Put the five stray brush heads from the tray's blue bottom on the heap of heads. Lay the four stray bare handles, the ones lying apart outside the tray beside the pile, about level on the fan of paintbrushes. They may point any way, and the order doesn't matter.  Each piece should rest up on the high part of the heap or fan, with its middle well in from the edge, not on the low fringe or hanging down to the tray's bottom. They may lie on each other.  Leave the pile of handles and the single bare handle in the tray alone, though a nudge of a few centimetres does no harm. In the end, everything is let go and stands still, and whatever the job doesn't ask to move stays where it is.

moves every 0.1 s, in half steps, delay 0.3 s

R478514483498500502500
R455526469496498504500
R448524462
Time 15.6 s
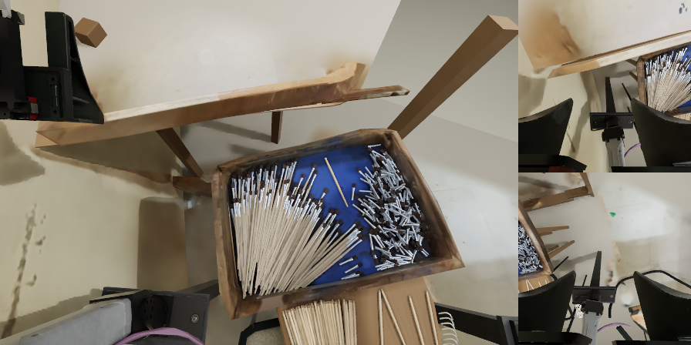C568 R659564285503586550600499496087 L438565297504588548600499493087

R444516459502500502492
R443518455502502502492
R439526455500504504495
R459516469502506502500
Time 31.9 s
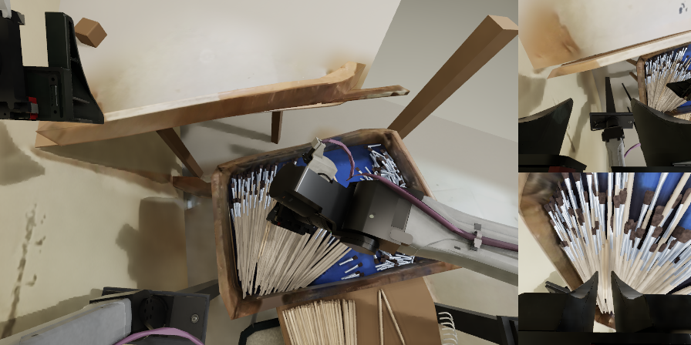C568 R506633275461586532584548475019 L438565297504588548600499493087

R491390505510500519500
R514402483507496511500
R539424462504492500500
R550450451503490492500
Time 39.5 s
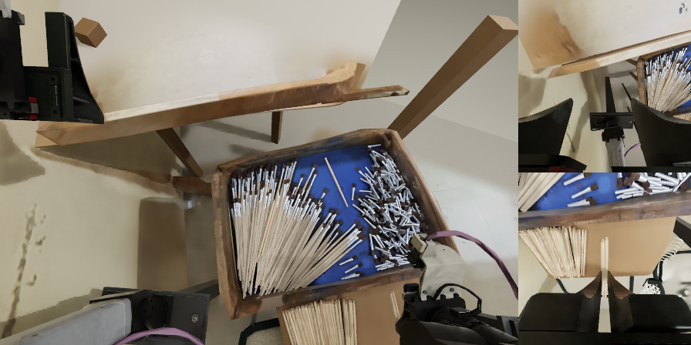C568 R555619229484596521599515505008 L438565297504588548600499493087

R431480563498512518493
R447476544498508518493
R444474546498508518493
R436472553498510520493
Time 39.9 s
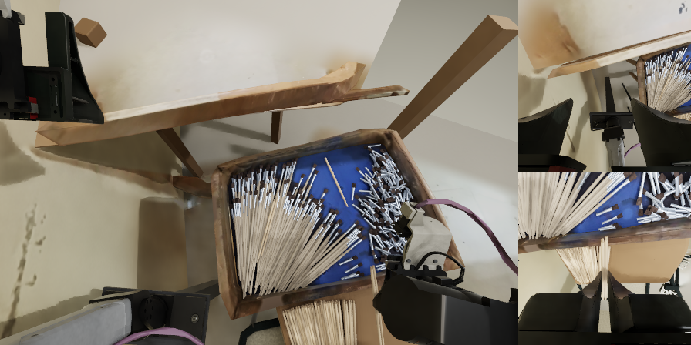C568 R546618239482596523598519497008 L438565297504588548600499493087

R424474566500512522493
R446476550498510518493
R446474548498510518493
R435472555498512522493
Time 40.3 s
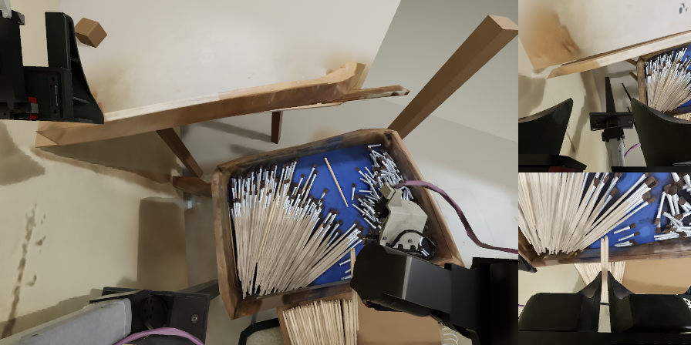C568 R537619248479594525597524492008 L438565297504588548600499493087

R426474568499514524493
R446476552498512520493
R446476550498512518493
R437474555498514520493
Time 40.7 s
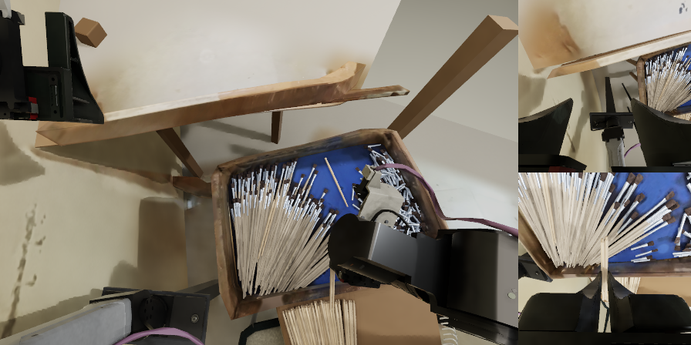C568 R530620255475593526595529487008 L438565297504588548600499493087

R430478567500516522493
R454482551498512518493
R461496546496512516493
R455500543498510518493
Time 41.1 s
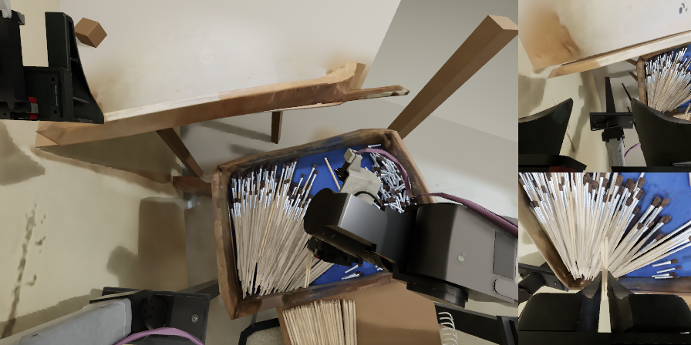C568 R521621263472591529592534482008 L438565297504588548600499493087

R453502545498510518493
R461504540498510516493
R468490531498508516493
R473484525498506516493
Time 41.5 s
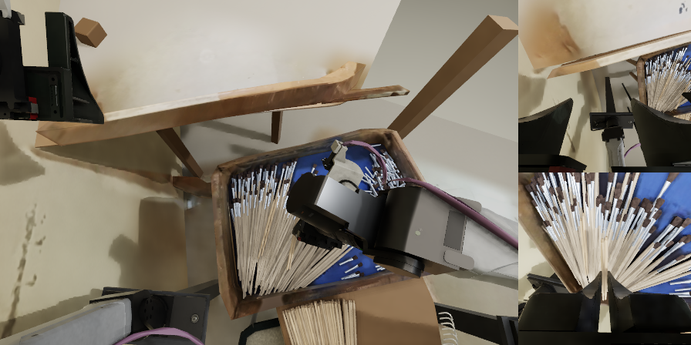C568 R516627269471591530591536478008 L438565297504588548600499493087

R475482523498504514493
R477484524498502514493
R481486522499502512493
R482486520499502512493
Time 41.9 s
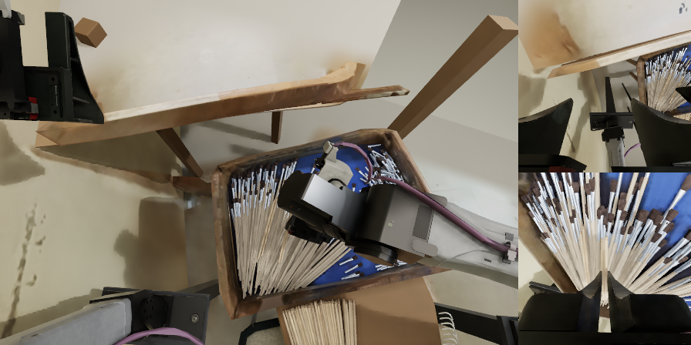C568 R514631271471591531589537475008 L438565297504588548600499493087

R484486518499502512493
R484488518499502510493
R488490517499502508493
R488488517497502508493
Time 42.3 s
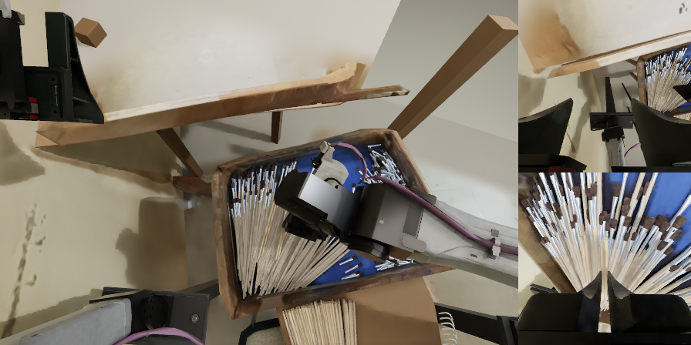C568 R512633272469590531589539475008 L438565297504588548600499493087

R488482517499502510493
R490482517499502510493
R492484515497502508493
R494484513497502506493
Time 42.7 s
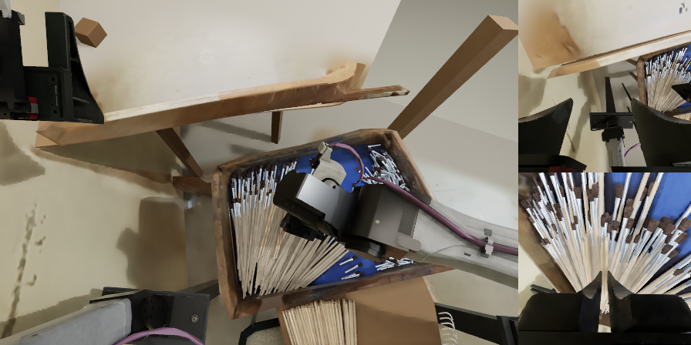C568 R512634272469590531589539475008 L438565297504588548600499493087

R494484513497502506493
R495482511499500506493
R495484506
R494486501
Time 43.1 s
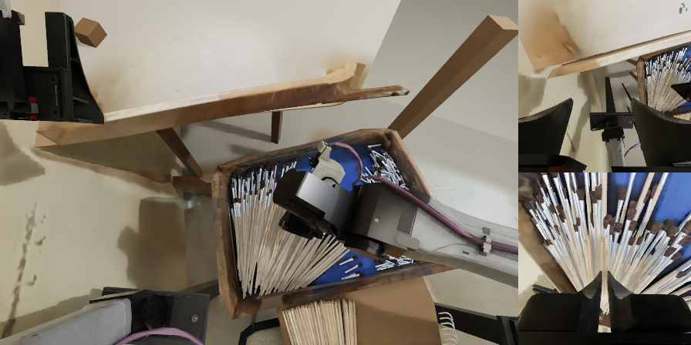C568 R511634274468590531588540475008 L438565297504588548600499493087

R492486499
R494486499
R498492500
R500494500
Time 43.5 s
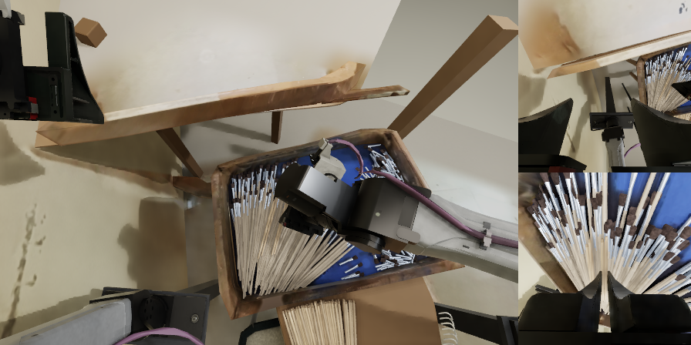C568 R511633274467589531587541474008 L438565297504588548600499493087

R500494500
R500494498
R500494500
R500496500
R500494500
R500494500
R500496498
R500496500
R500496500
R500496500
R500496500
R500496500
R500496500500500500514
R500496500500500500512
R500496500500500500509
hold
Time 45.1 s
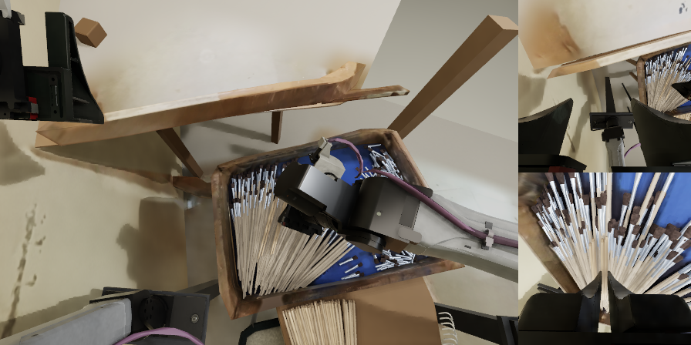C568 R511633274467589531587542474009 L438565297504588548600499493087

R500496500
R500496500
R500496500
R500496500
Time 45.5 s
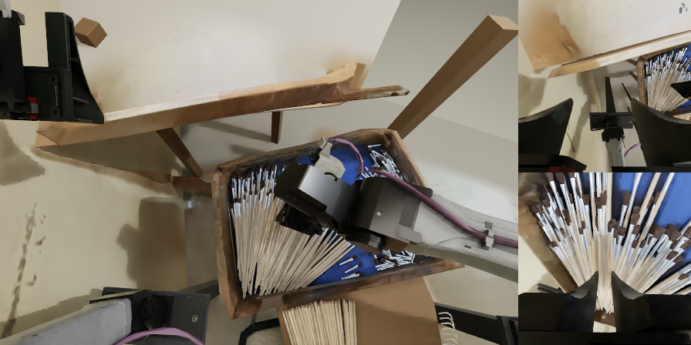C568 R511633274467589531587542474019 L438565297504588548600499493087

R496468502501500506500
R494442503505500511500
R492416503506500517500
R490400503508500519500
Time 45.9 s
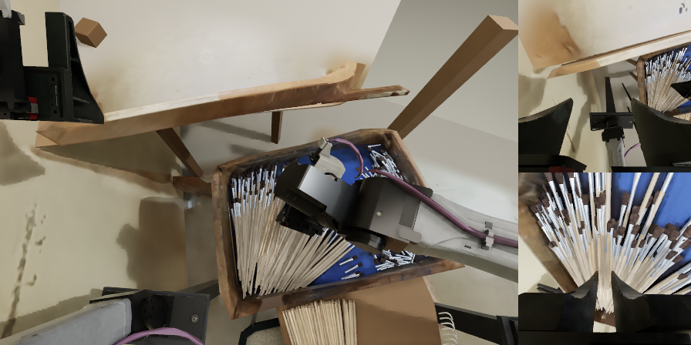C568 R511633274467589530587541474019 L438565297504588548600499493087

R520422516511502505500
R549454528511504489500
R560480535512504481500
R571492550517506476500
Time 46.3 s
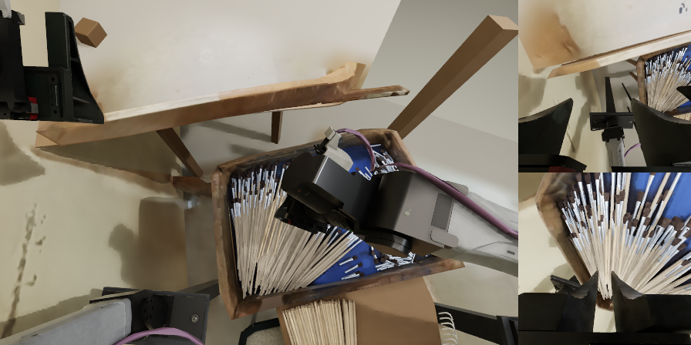C568 R510619275460585534584549476019 L438565297504588548600499493087

R578492555519506474500
R575492549519506474500
R581500549521506472500
R589514548520506468500
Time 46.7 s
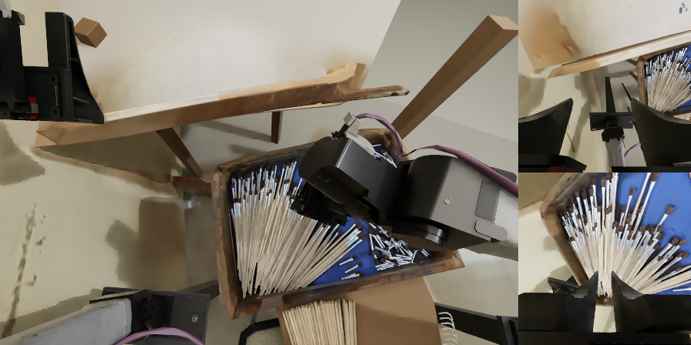C568 R521615280471587539588540477019 L438565297504588548600499493087

R588526544518506468500
R589530548516508466500
R591532549518508466500
R585530546516506468500
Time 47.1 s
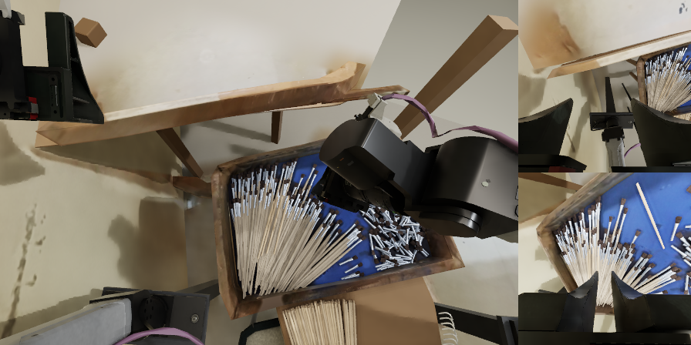C568 R531614286480586546592534478019 L438565297504588548600499493087

R585532548518506468500
R583532552520506468500
R570528542515504472500
R549542526507504475500
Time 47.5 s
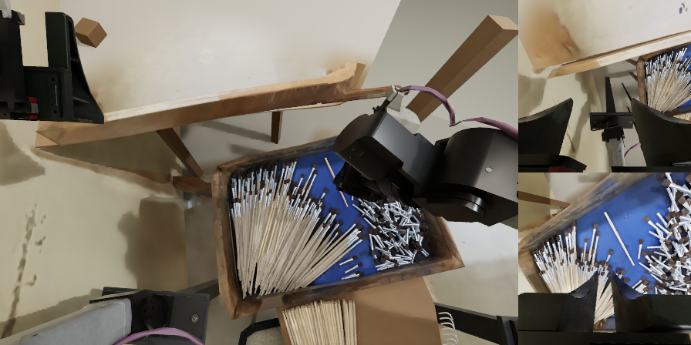C568 R542617292493585552595522477019 L438565297504588548600499493087

R531550514502502478500
R524560505498502482500
R522570500496502479500
R522580499494502479500
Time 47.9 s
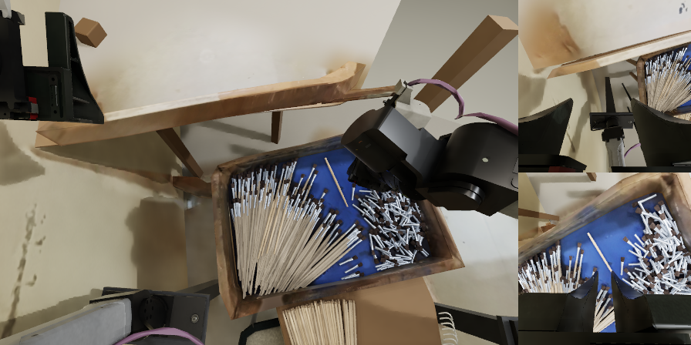C568 R548619297500582557596516477019 L438565297504588548600499493087

R522586499492502479500
R523586497492502479500
R523582497492502479500
R525578497494502479500
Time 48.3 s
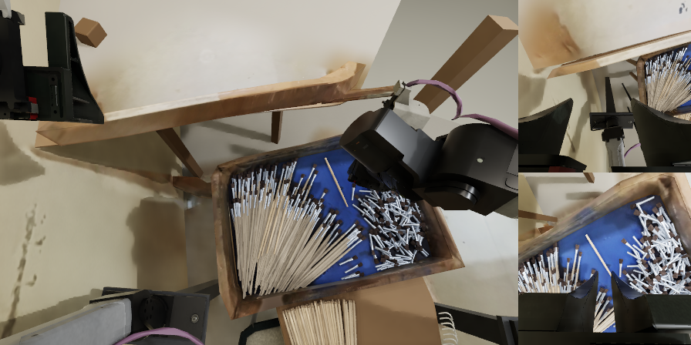C568 R549621297503583556596513476019 L438565297504588548600499493087

R523578497494500481500
R525576497494500481500
R523572497494502481500
R523568497494502481500
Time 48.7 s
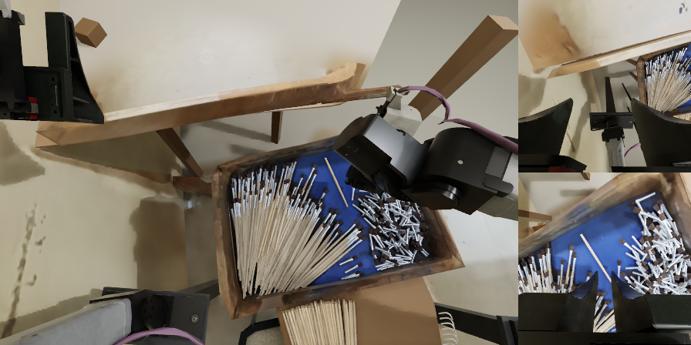C568 R549624297504583555597511476019 L438565297504588548600499493087

R520562498494502483500
R520556498496502485500
R520552498496502485500
R520552498496502485500
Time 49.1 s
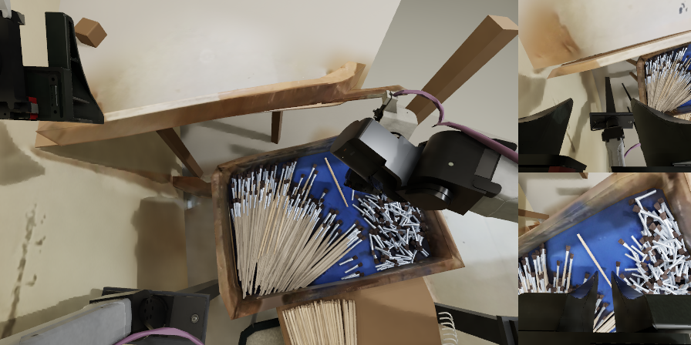C568 R549627297505584555597509477019 L438565297504588548600499493087

R518548498497502488500
R516532498497502490500
R508514501
R502500504
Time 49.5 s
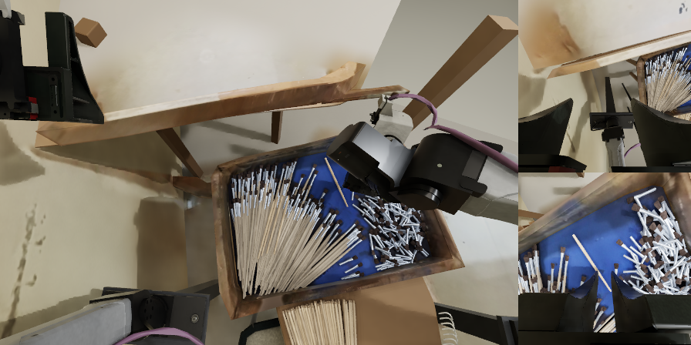C568 R551632296510584553597503476019 L438565297504588548600499493087

R500496504
R500496502
R498496502
R498496502
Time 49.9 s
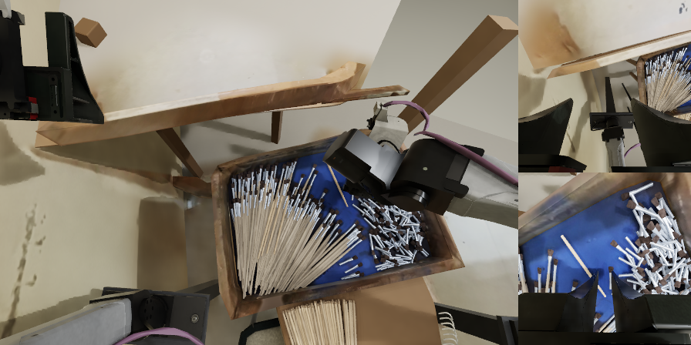C568 R552634296512584553597502476019 L438565297504588548600499493087

R498496502
R496496502
R496496502
R496496502
R496496502
R496496502
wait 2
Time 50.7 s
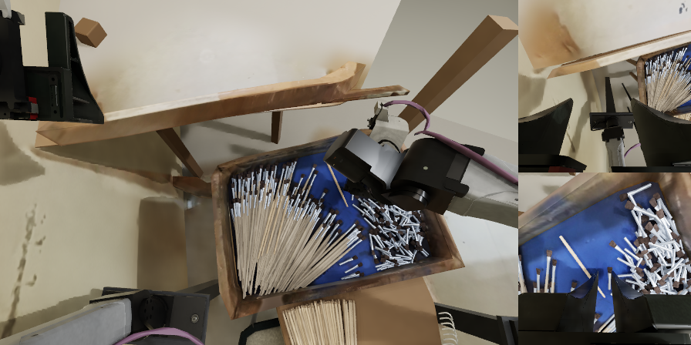C568 R552633296512584553597501476019 L438565297504588548600499493087

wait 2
R500506498496498502500
R502510496492496501500
R502518496492496499500
R503522494492496499500
R501520492492496499500
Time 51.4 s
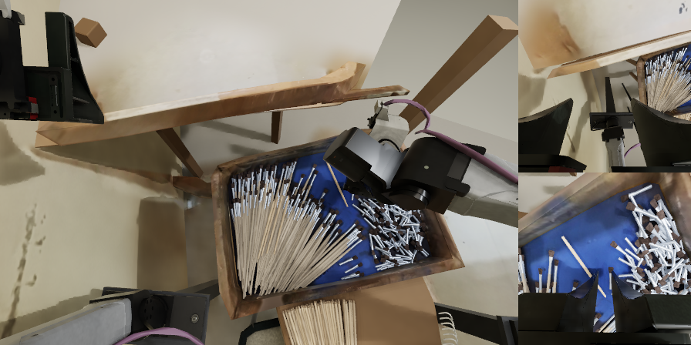C568 R552633297512584553597502475019 L438565297504588548600499493087

R499516490494496499500
R499516492494496499500
R501518492494496499500
R501518492494496497500
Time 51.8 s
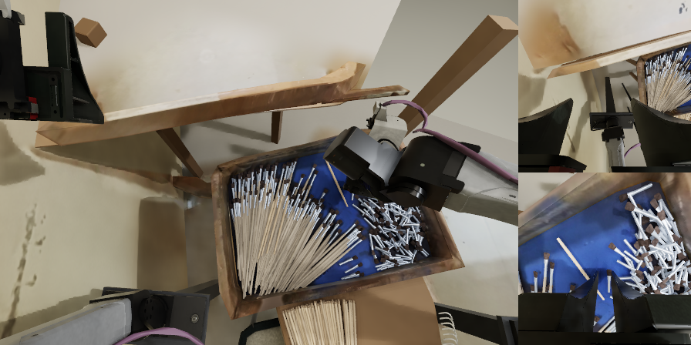C568 R553635297512585551597501476019 L438565297504588548600499493087

R501518492494496497500
R501520492494496497500
R501514492
R499510494
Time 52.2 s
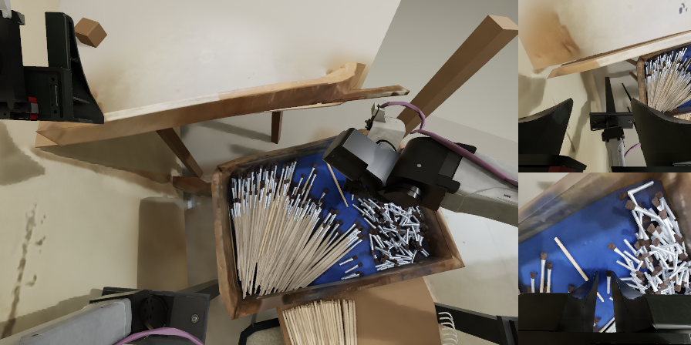C568 R553637297513585550597499476019 L438565297504588548600499493087

R499508494
R499508494
R499508494
R499508494
R499508494
R499508494
R499508494
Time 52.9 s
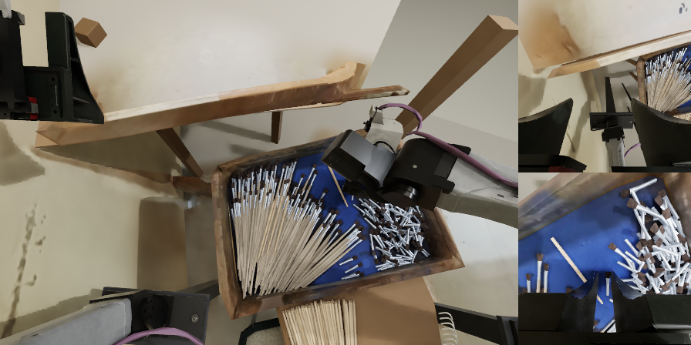C568 R553638297514585550597498476019 L438565297504588548600499493087

R499508494
R499508494
R499506494496500502494
R501506494498500502494
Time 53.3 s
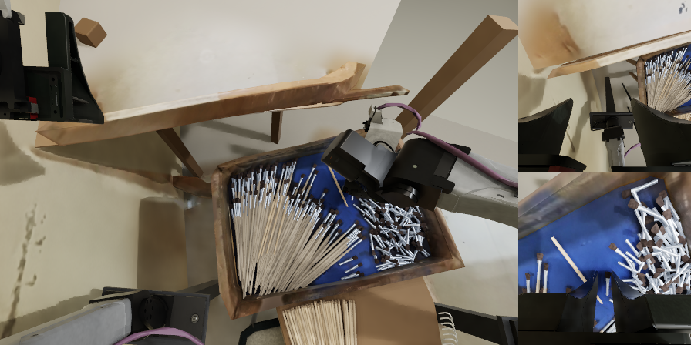C568 R553638297514585550597498477019 L438565297504588548600499493087

R503506494498500500490
R505506493498500498492
R505506494498502498494
R502506496
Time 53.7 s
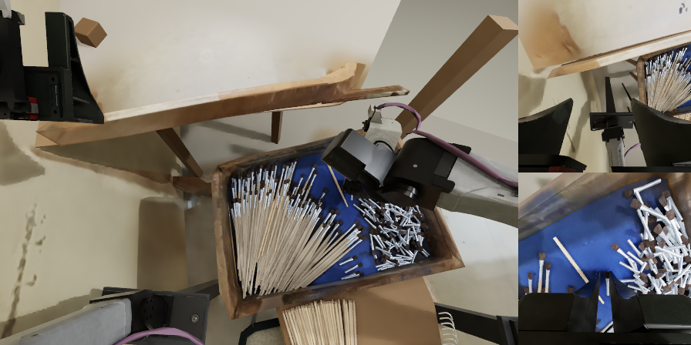C568 R553638297512586550597499478010 L438565297504588548600499493087

R502506496
R502506496
R502506496
R502506496500502500504
R502506496
R502506496
R502506496
R502506496
R502506496
R502506496
R502506496
R498468500503502506500
R491432505508502515500
R487396507514502522500
R485362508519502528500
R519362510520504522500
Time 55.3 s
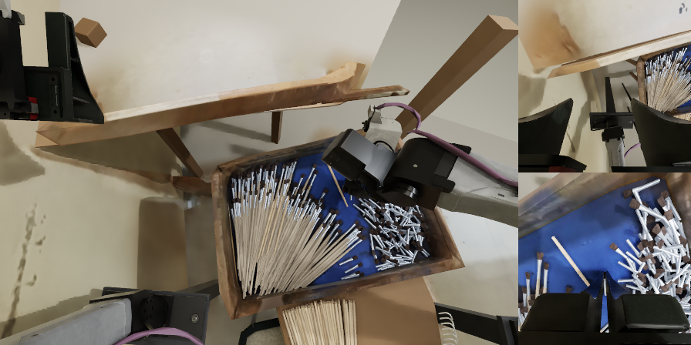C568 R553638296512586549598499478003 L438565297504588548600499493087

R554380506517504514500
R558414507513504506500
R567444510510502501500
R568460508510502501500
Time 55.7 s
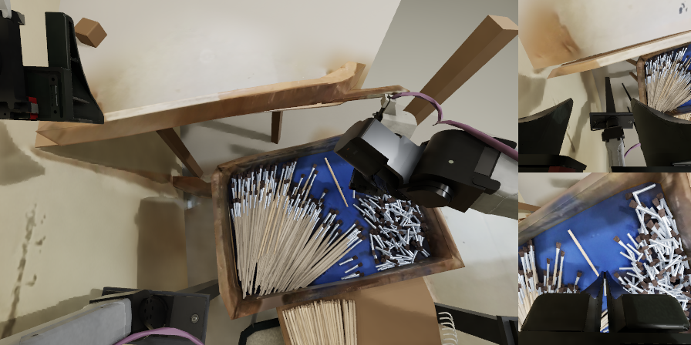C568 R554625295505586551597508479003 L438565297504588548600499493087

R556460506510500501500
R533470510510500499500
R513480510508500499500
R507490509506500497500
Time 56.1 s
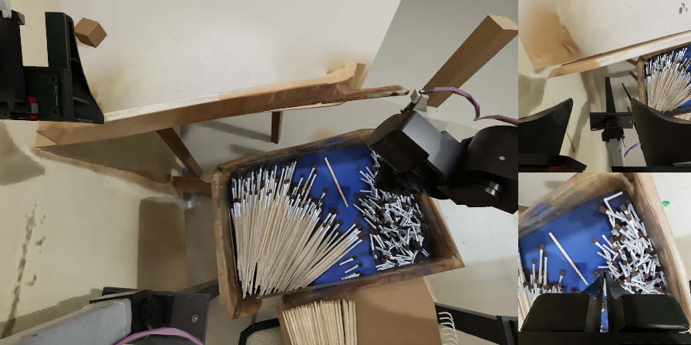C568 R565625295507587550597505477003 L438565297504588548600499493087

R507496509504502496500
R507504509505502494500
R507508507503502494500
R507506507505502494500
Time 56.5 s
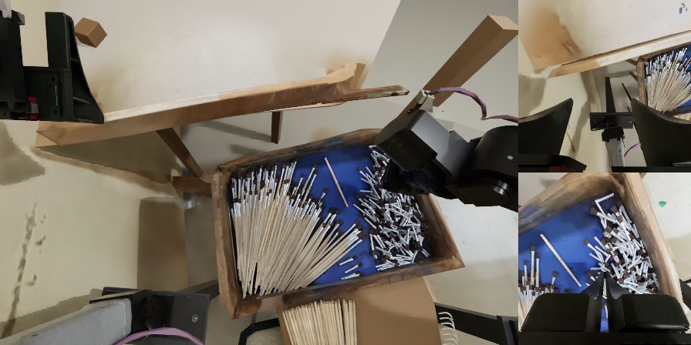C568 R566626295508587549598504478003 L438565297504588548600499493087

R507502509505502494500
R507502509505502494500
R507504509505502494500
R507498509504502496500
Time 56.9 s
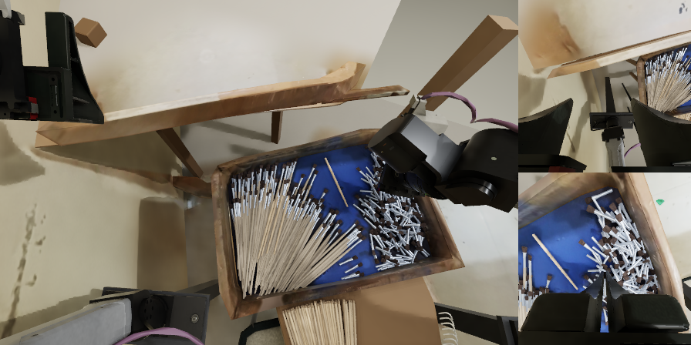C568 R566629294510587547598501478003 L438565297504588548600499493087

R507492511506502497500
R505486511508502499500
R505486511508502499500
R507486511508502499500
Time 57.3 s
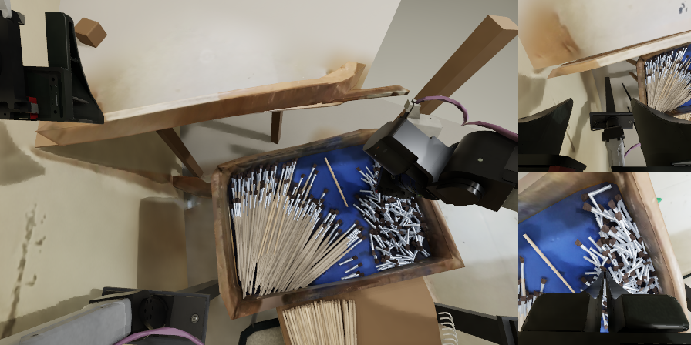C568 R566632294511588546598499478003 L438565297504588548600499493087

R507486511508502499500
R507486511508502499500
R507486511506502499500
R505486509506502499500
R503486506
R502486504
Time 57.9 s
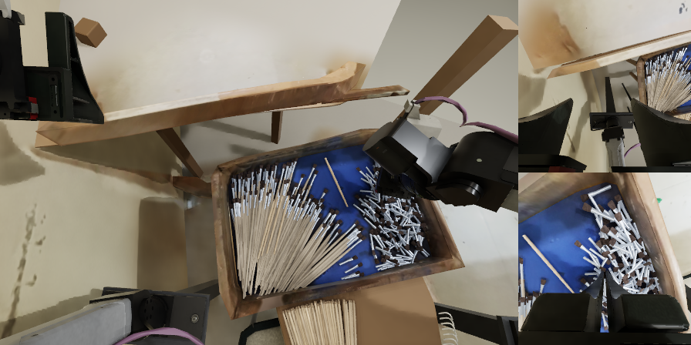C568 R567632294512588547598498478003 L438565297504588548600499493087

R500488504
R498488502
R498490502
R498490502
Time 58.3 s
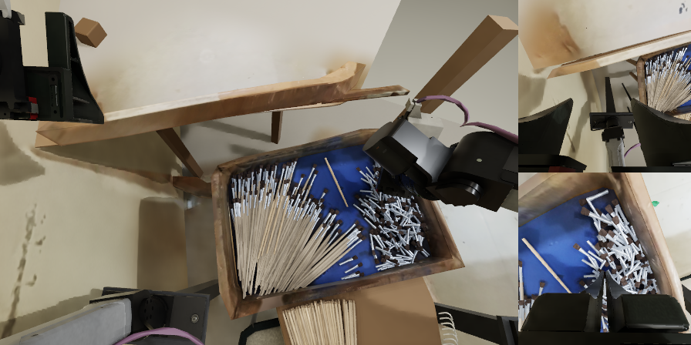C568 R567632295513587548597498478003 L438565297504588548600499493087

R498490502
R498492502
R498496500
hold
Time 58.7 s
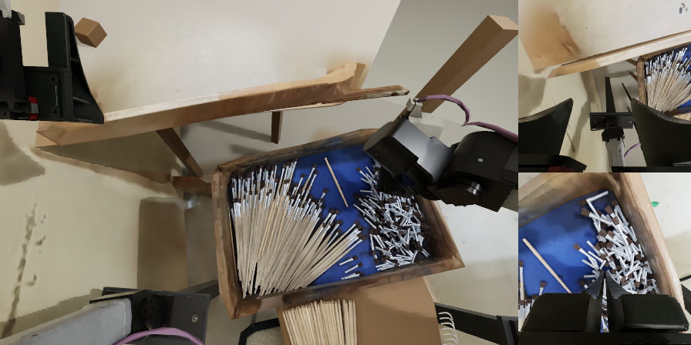C568 R567631295513586549597498478003 L438565297504588548600499493087

hold
R498498500500500500514
R498498500500500500513
R498498500500500500508
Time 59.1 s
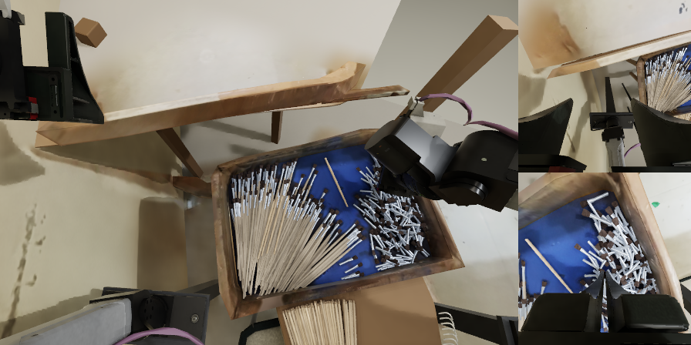C568 R567631295513586549597498478003 L438565297504588548600499493087

hold
hold
hold
R496498502
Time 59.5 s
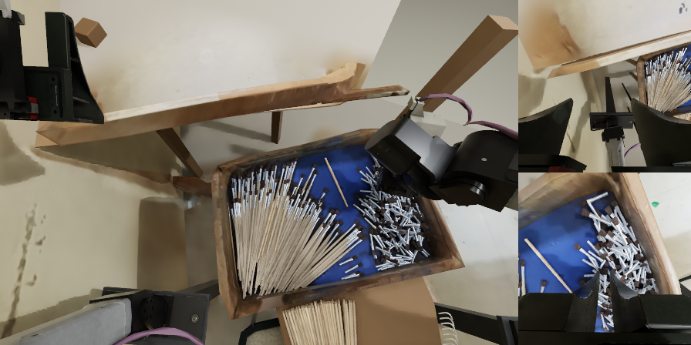C568 R567631295513586549597498478015 L438565297504588548600499493087

R496498502
R493456505509500511500
R489414507514500520500
R478420485502488514500
R468452460485478506500
R460496441470468497520
R450518426462460494520
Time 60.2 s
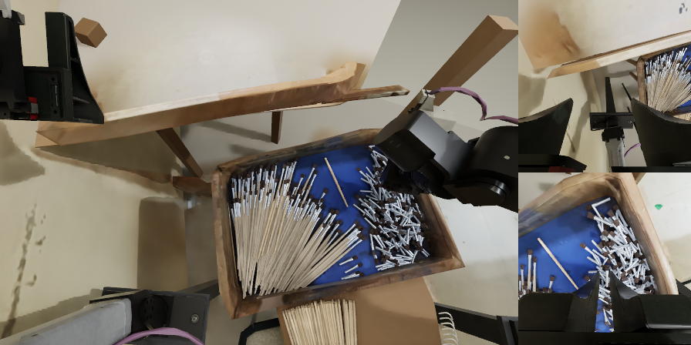C568 R566620296507585553597505478015 L438565297504588548600499493087

R441528421458456493533
R443540419457456491522
R445544419455456491512
R445540417455456493500
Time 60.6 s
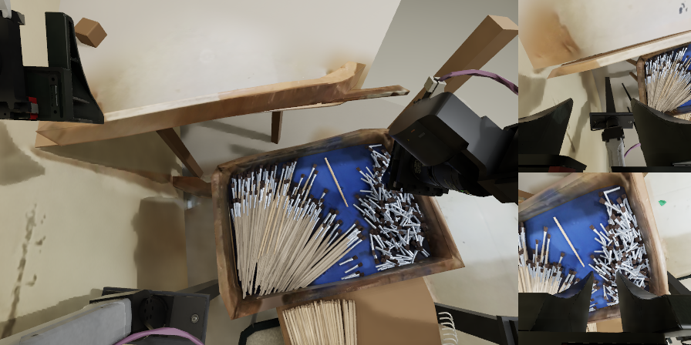C568 R562614288502590543600502491044 L438565297504588548600499493087

R443538417457456493500
R443536415457456493500
R445546417455456493500
R447556417455456493500
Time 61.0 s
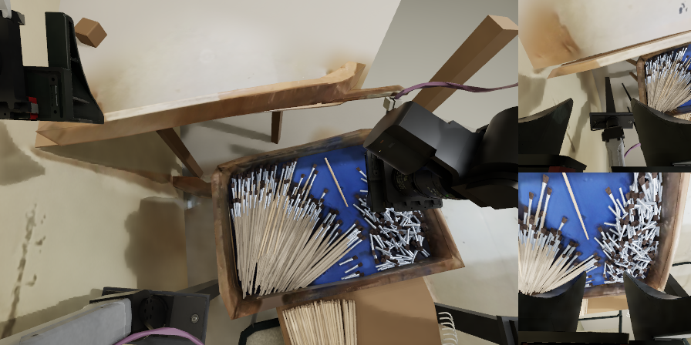C568 R556615277500597524599497511055 L438565297504588548600499493087

R454572426464466496500
R463576435472476497500
R474572443480486496500
R484572450483490494500
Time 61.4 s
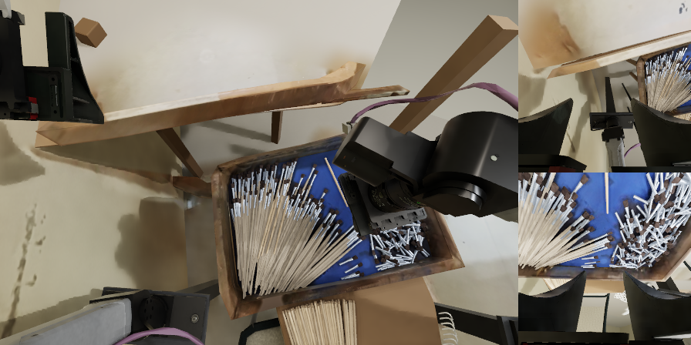C568 R548618267500600508595498530055 L438565297504588548600499493087

R495576457483494490500
R498574462485496490500
R500572466485496490500
R502568466485496490500
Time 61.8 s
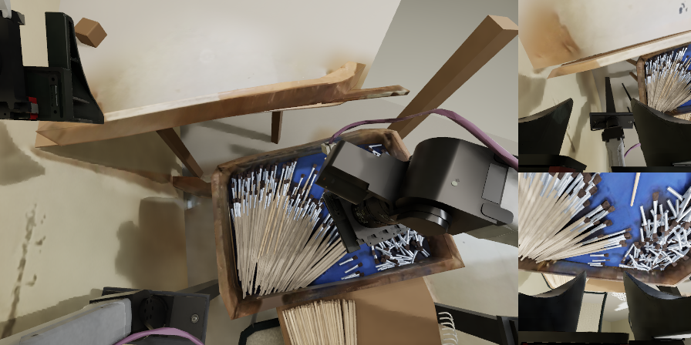C568 R544621263497600505594501535055 L438565297504588548600499493087

R500564468487498490500
R502566466487498490500
R502566466487498490500
R504560468487498490500
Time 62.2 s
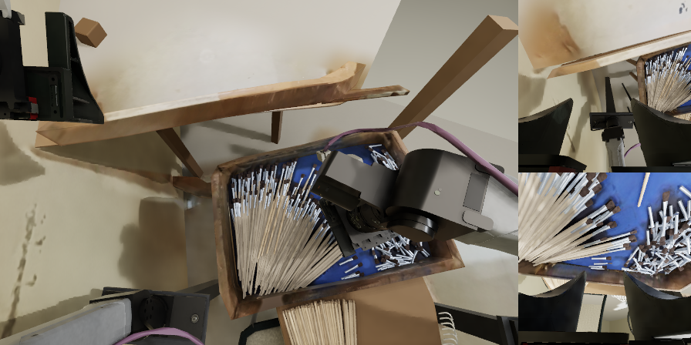C568 R544625262497600505593501536055 L438565297504588548600499493087

R505552470487498490500
R505550472487500490500
R505550472487500490500
R505550472487500490500
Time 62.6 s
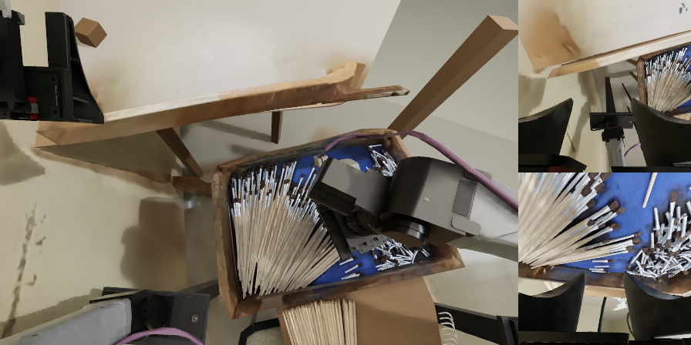C568 R543627261497600505593501536055 L438565297504588548600499493087

R505550472487498490500
R505544476489498491500
R502528484493500495500
R501510494
hold
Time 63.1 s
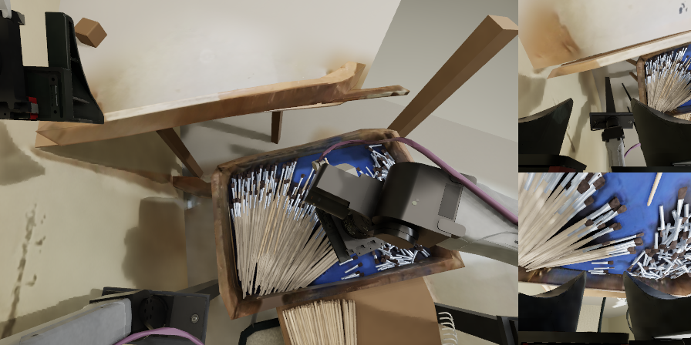C568 R544632258501600501593499537055 L438565297504588548600499493087

R500496502
R500496502
R500496502
R500496504
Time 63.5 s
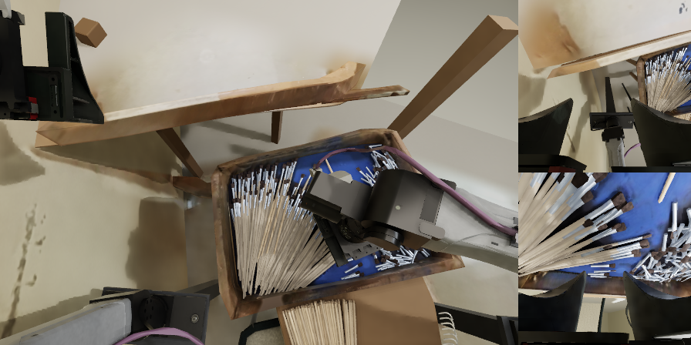C568 R544634257502600499593499536055 L438565297504588548600499493087

R500496502
R500496502
R500496502
R500496502
R500496502
R500496502
R500496502
R500496502
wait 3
R501506492500498500500
R504512486500496500500
R506516481
R504506480500494500500
R498498486502494502500
R493496491502496504500
R495494493
